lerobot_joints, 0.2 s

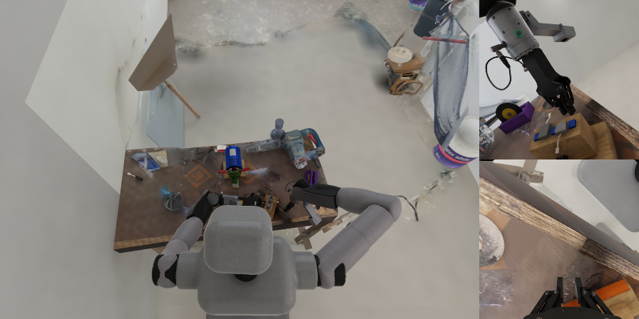R joints 86 53 -123 -101 -81 -47 11, 354 -209 28, 5 14 -99, -63 77 8, 16. L joints -24 11 39 -47 9 -51 -50, 384 -90 37, 0 -98 -22, -83 12 -54, 0. Camera -120 -3 1292, 52 3 -85, 1 -100 -3
{"right_j1.pos": 85.8, "right_j2.pos": 52.6, "right_j3.pos": -123.3, "right_j4.pos": -100.6, "right_j5.pos": -81.3, "right_j6.pos": -47.1, "right_j7.pos": 11.0, "right_grip.pos": 22, "left_j1.pos": -23.9, "left_j2.pos": 10.6, "left_j3.pos": 39.5, "left_j4.pos": -46.6, "left_j5.pos": 9.3, "left_j6.pos": -51.2, "left_j7.pos": -49.7, "left_grip.pos": 0}

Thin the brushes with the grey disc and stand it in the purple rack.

{"right_j1.pos": 87.2, "right_j2.pos": 56.8, "right_j3.pos": -123.0, "right_j4.pos": -97.7, "right_j5.pos": -77.8, "right_j6.pos": -47.7, "right_j7.pos": 11.7, "right_grip.pos": 73, "left_j1.pos": -23.8, "left_j2.pos": 10.7, "left_j3.pos": 39.6, "left_j4.pos": -46.9, "left_j5.pos": 9.3, "left_j6.pos": -50.7, "left_j7.pos": -49.8, "left_grip.pos": 0}
